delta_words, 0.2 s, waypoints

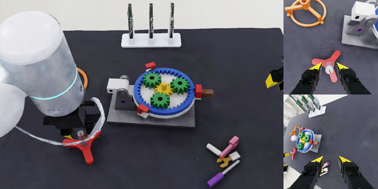R 318 517 476, -42 89 19, 91 40 12, 39. L -178 610 401, 0 98 18, 100 0 4, 37. Camera 686, -2 75 66, 100 3 0

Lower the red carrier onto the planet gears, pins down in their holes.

R right 0 tipaway 0 open 1 L left 1 down 15 away 1 tipnear 1 close 37
